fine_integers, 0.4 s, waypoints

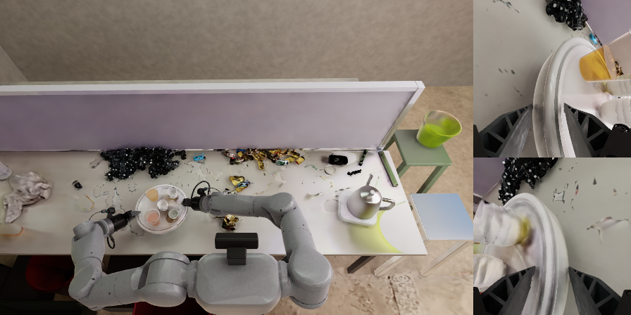R 432 264 74, 30 72 -63, 18 -69 -70, 35. L 372 488 77, 61 -48 -63, 18 -69 70, 33. Camera -171 -14 1333, 57 2 -82, 1 -100 -2
43229,26377,7408,-22906,-568,-4440,3531,37189,48781,7706,22887,5419,7028,3317

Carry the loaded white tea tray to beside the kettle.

43178,25699,9725,-22825,-588,-4435,33,37377,47832,9794,22844,5407,7002,0
